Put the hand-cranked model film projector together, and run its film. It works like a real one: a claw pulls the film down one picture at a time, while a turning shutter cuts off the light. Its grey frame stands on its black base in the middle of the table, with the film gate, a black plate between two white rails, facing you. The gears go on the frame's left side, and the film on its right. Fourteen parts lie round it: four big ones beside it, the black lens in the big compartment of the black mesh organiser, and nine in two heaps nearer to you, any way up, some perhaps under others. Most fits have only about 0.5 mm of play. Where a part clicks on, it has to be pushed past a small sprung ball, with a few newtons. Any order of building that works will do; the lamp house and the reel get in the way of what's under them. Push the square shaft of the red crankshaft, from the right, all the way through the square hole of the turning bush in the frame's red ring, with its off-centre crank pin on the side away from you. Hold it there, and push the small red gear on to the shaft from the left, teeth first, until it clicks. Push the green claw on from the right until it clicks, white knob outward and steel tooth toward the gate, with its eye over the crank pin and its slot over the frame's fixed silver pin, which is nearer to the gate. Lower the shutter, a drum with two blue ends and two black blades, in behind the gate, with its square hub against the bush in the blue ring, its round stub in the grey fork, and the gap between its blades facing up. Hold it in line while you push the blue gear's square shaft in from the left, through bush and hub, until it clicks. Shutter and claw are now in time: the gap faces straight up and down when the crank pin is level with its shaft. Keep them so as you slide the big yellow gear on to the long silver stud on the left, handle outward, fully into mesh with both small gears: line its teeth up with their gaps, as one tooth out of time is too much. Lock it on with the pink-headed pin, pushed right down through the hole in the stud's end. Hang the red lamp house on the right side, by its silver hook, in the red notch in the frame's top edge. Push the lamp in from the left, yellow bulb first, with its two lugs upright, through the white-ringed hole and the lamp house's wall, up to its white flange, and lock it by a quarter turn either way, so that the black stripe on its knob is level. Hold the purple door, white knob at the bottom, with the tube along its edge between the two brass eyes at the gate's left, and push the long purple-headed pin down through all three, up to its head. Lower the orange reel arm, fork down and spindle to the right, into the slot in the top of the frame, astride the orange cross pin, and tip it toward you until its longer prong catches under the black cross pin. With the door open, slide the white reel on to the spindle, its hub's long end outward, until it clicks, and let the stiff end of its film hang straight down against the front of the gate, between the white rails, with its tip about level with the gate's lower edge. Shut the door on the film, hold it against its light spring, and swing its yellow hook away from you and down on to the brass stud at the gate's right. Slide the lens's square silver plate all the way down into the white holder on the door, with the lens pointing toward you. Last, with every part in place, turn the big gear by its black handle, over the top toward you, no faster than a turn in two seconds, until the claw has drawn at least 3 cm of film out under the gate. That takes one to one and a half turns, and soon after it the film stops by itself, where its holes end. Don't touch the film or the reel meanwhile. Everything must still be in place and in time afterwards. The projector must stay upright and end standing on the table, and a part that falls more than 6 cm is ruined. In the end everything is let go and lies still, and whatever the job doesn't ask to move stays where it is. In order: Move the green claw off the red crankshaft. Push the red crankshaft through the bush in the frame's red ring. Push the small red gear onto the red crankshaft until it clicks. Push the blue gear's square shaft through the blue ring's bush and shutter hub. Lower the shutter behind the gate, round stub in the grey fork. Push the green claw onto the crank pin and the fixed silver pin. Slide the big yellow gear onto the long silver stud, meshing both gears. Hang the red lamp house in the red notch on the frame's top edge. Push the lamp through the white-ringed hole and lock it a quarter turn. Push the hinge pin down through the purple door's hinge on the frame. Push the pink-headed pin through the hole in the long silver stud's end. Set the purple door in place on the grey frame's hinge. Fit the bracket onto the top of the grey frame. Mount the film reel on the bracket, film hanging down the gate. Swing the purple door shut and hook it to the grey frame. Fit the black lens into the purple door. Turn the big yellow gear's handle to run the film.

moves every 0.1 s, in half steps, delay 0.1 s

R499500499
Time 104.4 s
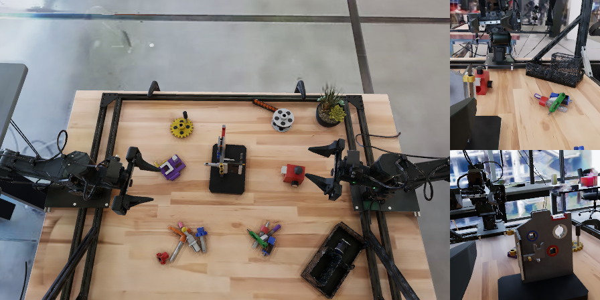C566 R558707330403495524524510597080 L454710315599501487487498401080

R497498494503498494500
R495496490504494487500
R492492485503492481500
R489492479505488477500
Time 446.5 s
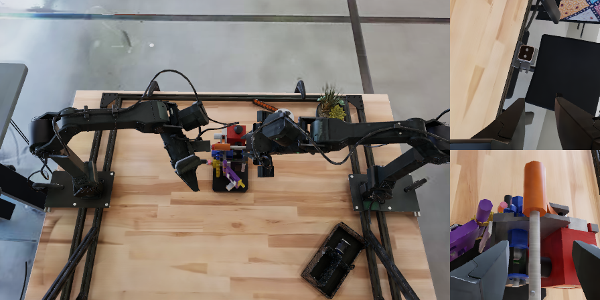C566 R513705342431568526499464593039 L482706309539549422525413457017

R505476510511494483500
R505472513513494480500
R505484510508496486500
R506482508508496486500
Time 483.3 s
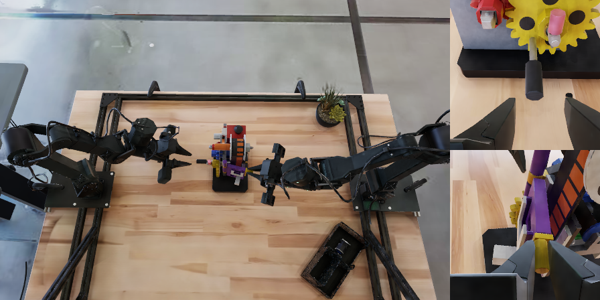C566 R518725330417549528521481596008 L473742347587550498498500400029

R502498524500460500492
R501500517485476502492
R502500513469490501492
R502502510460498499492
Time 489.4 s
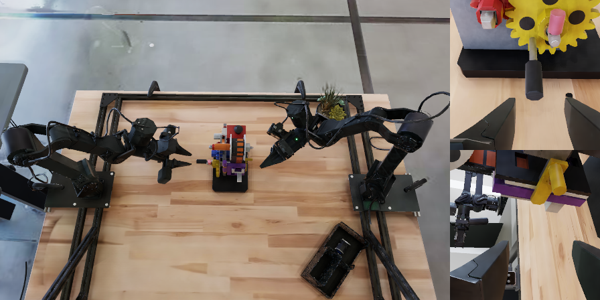C566 R529731334422524443505594533039 L473742347587550498498500400029

R504496493504496498500
R505498494
R507498493504496498500
R504498493
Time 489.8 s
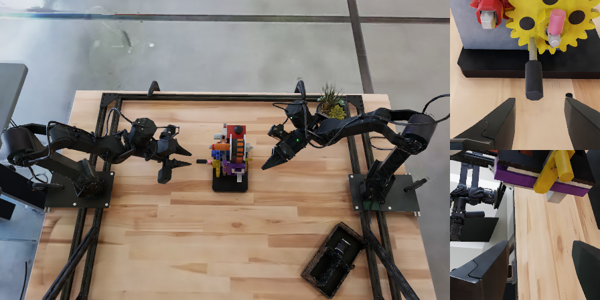C566 R530730333423526442505594535039 L473742347587550498498500400029

R504496493503498500500
R504498493503498500500
R504498493504496498500
R505498494
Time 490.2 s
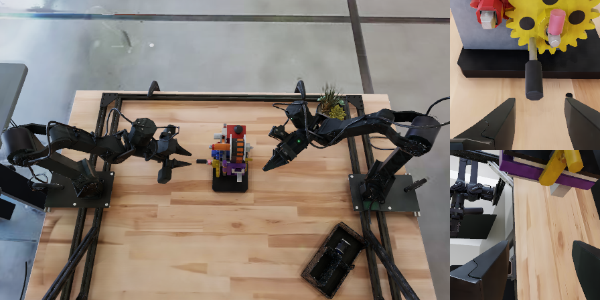C566 R531730332424528441506593536039 L473742347587550498498500400029

R505498494503498500500
R503500497
hold
hold
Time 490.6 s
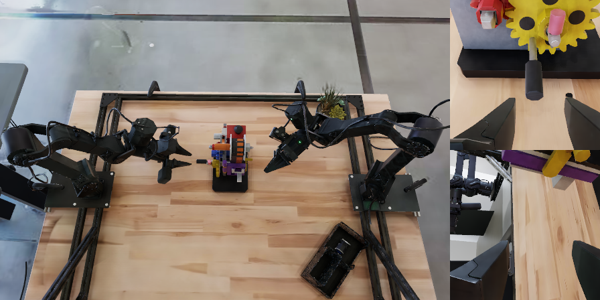C566 R531730331425529440505592538039 L473742347587550498498500400029

hold
R500500494501498499500
R496500483504496498500
R494498465508492497500
R495498446512486492500
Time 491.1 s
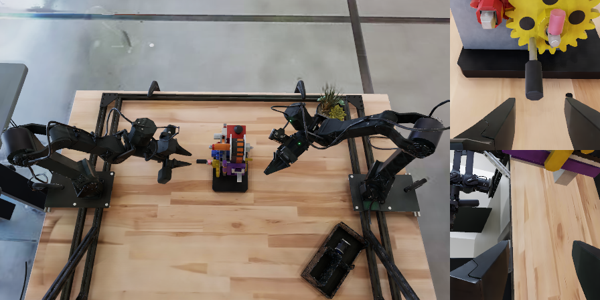C566 R531730328427531439506592540039 L473742347587550498498500400029

R499500431517482491500
R505500415522478491500
R516500403525474490500
R530500397529470489500
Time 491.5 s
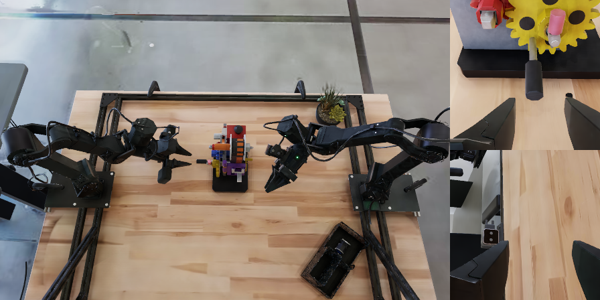C566 R532730311440546434505584554039 L473742347587550498498500400029

R544500393534466490500
R561498396538462491500
R577496402541458494500
R590494411542454498500
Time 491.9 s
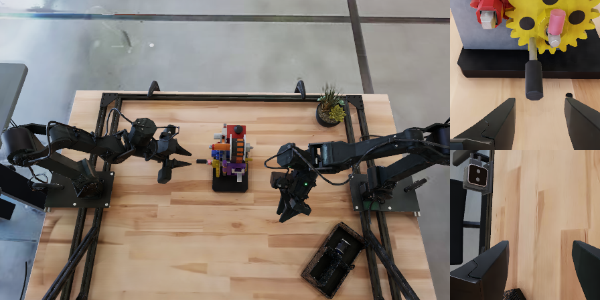C566 R542730293459563434495570571039 L473742347587550498498500400029

R602494428544452500500
R610492446544450502500
R612488461544448505500
R608486480543448510500
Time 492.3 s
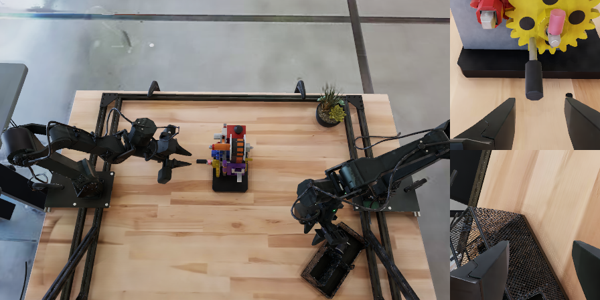C566 R566729279482584448462543582039 L473742347587550498498500400029

R603484497542448511500
R595486512537452513500
R580484522534454513500
R568484527530458514500
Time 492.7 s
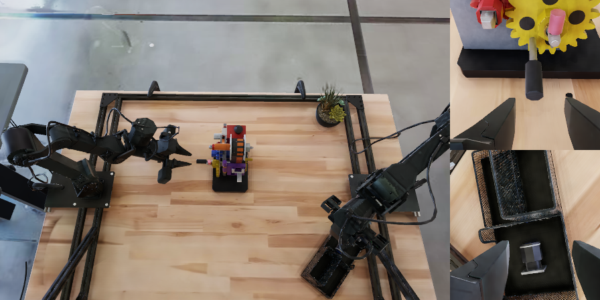C566 R583726280489593465436520574039 L473742347587550498498500400029

R554484530526464513500
R539486528520470510500
R526488522514478508500
R516492512507486507500
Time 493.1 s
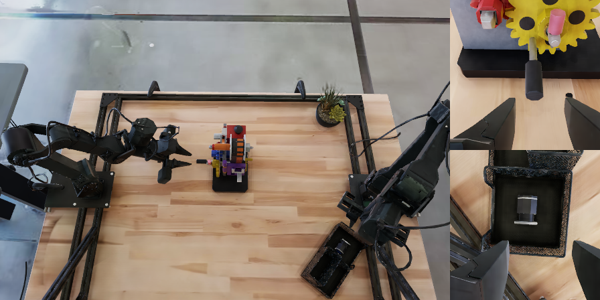C566 R593722286489597479417502556039 L473742347587550498498500400029

R504496504
hold
hold
hold
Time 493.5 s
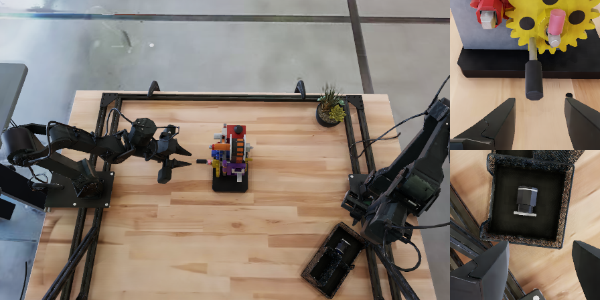C566 R594722286488597480416501554039 L473742347587550498498500400029

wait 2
R500496497504486501500
R498490496507470504500
R497488494509460505500
R497490494509460505500
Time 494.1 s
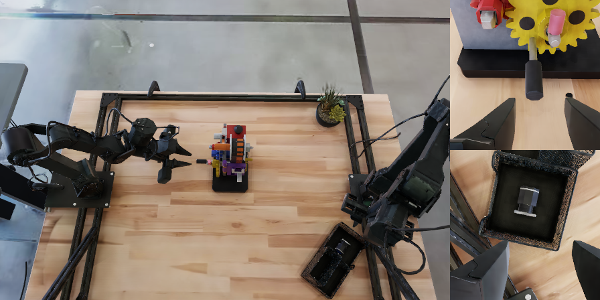C566 R594720285489598481408497540039 L473742347587550498498500400029

R495490493509460505500
R497490494509460505500
R497490492509460505500
R498492493509460505500
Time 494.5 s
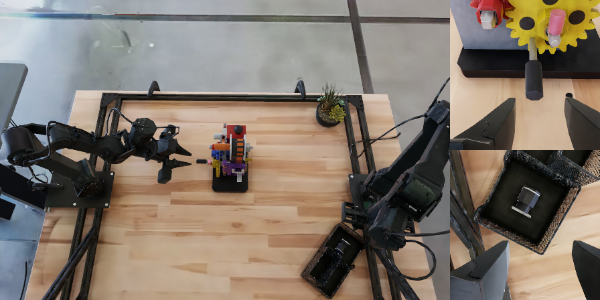C566 R593718284491598484401493513039 L473742347587550498498500400029

R497496492507460504500
R495500493507460504500
R494506492507460504500
R495510490507460504500
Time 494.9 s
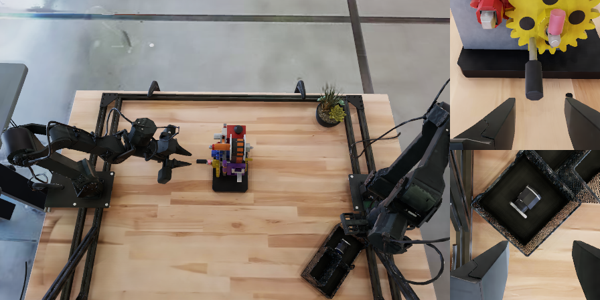C566 R592718283492599487402490485039 L473742347587550498498500400029

R495514490507460504500
R495518493509460502500
R495520493509460502500
R497520492507460504500
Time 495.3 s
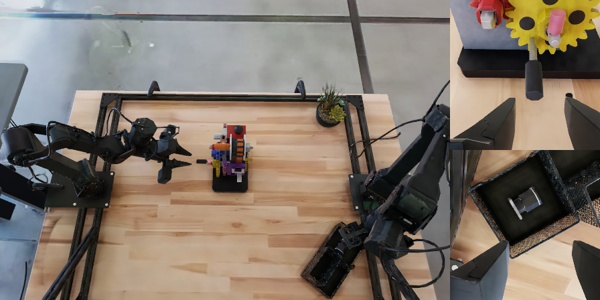C566 R591721281494599489409490461039 L473742347587550498498500400029

R497520492506460503500
R497520494507460501500
R497522494507460501500
R497520494506460503500
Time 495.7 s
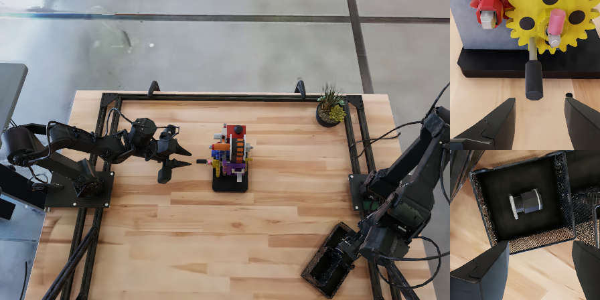C566 R591725280496600492425491434039 L473742347587550498498500400029

R497520494506460503500
R497520494507460501500
R500522494507458501500
R498522496506460500500
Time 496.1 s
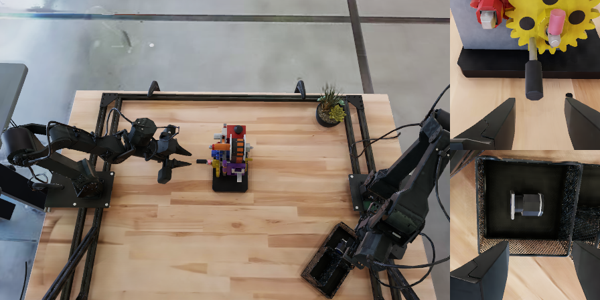C566 R590729279497600494444494418039 L473742347587550498498500400029

R498522496506460500500
R498522496506460500500
R500522497506458500500
R500522497506460500500
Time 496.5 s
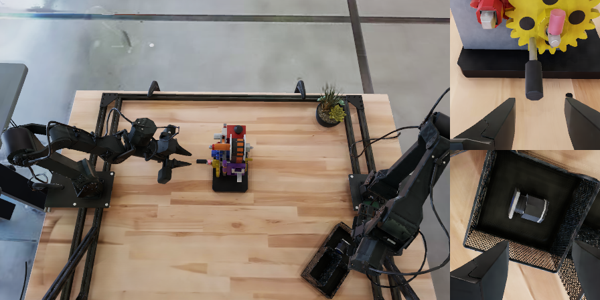C566 R590733278498600497469497405039 L473742347587550498498500400029

R500522497506460500500
R500520497504460498500
R499514499503476500500
R500512500503478500500
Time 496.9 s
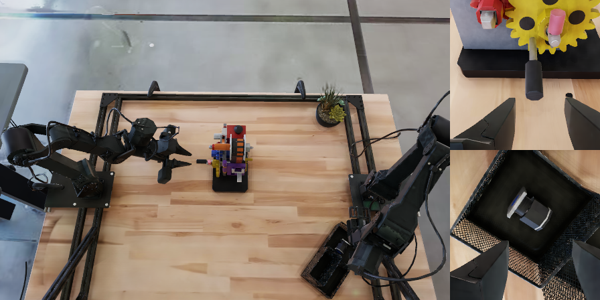C566 R590737277500600500495500400039 L473742347587550498498500400029

R501514499503476500500
R501514499503474500500
R500514500503476500500
R500512500503478497500
